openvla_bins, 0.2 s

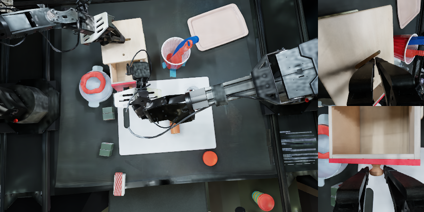R -101 -54 660, -38 -34 86, 92 -11 37, 23. L -125 -223 618, 67 -6 74, 74 -8 -67, 0. Camera 706, 0 -13 -99

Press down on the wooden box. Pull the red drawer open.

128 129 128 128 128 128 0 128 128 128 128 128 128 0
